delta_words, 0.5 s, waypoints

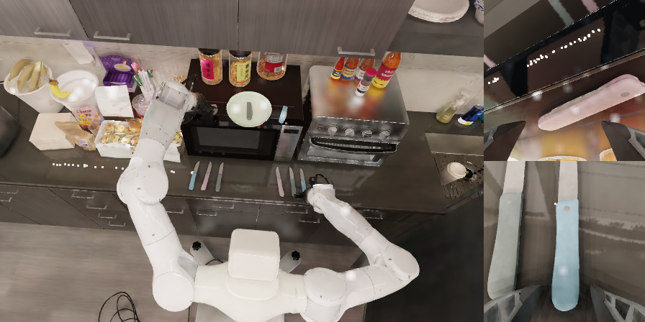R 324 1204 510, -1 91 42, 100 0 2, 37. L -112 898 770, 38 76 53, -81 0 59, 61. Camera 1216, 2 87 50, 100 -2 0

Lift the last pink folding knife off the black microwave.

R open 1 L left 1 down 7 tipaway 0 open 1
